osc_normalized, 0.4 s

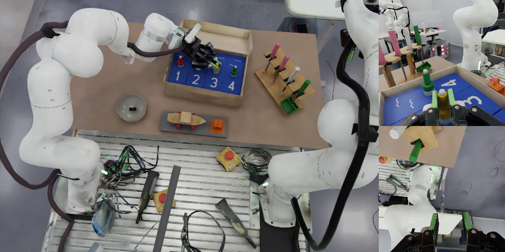R 345 -523 392, -47 -12 -87, 28 -96 -2, 41. L 438 -101 142, -51 -85 -12, -86 51 -1, 14. Camera -248 -25 1162, 37 1 -93, 8 -100 1

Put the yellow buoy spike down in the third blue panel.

[0.000, 0.000, 0.000, 0.000, 0.000, 0.000, 0.02, 0.000, 0.000, 0.000, 0.000, 0.000, 0.000, 0.19]
